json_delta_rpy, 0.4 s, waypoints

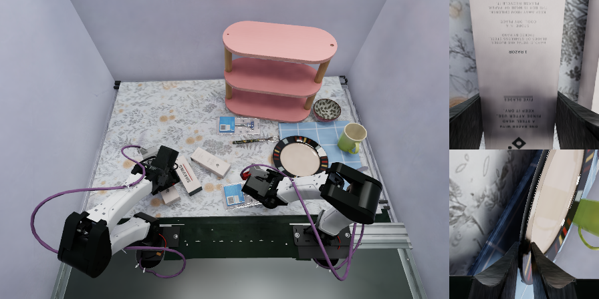R 216 -205 32, 78 -33 -54, 46 -29 84, 10. L 191 270 36, 43 24 -87, 50 -87 1, 55. Camera -185 18 943, 50 2 -87, 0 -100 -2

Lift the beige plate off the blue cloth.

{"right": {"position": {"x": -0.1, "y": 0.4, "z": 7.2}, "rotation": {"roll": -0.9, "pitch": -1.7, "yaw": 0.0}, "grip": 0.00}, "left": {"position": {"x": -3.4, "y": 1.8, "z": -11.6}, "rotation": {"roll": 0.4, "pitch": 0.6, "yaw": 0.4}, "grip": 0.81}}
